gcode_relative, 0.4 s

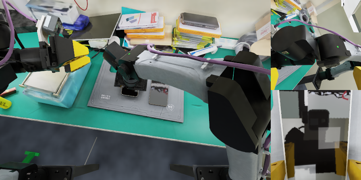R 348 14 40, 29 3 -96, -13 -99 -7, 71. L 303 129 274, 26 -95 -17, -42 -27 87, 92. Camera 61 -2 566, 44 0 -90, 0 -100 0

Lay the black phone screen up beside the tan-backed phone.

T1 G91 G1 X1.2 Y0.6 Z1.2 A0.2 B-0.3 C-0.1 S56.6
T2 G91 G1 X-0.5 Y0.4 Z-0.3 A0.0 B0.0 C0.0 S93.0
